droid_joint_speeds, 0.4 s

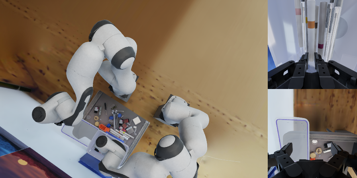R joints -9 -24 -17 -153 -8 129 26, 347 -400 225, 0 0 -100, -100 1 0, 85. L joints 11 30 -46 -129 73 133 -49, 466 -30 50, 33 27 -90, -94 -1 -34, 13. Camera 139 -35 1259, -14 -8 -99, -49 87 0

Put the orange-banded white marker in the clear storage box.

[0.00, 0.00, 0.00, 0.00, 0.00, 0.00, 0.00, 0.00, -0.02, 0.03, 0.02, 0.01, 0.03, -0.01, -0.01, 0.67]
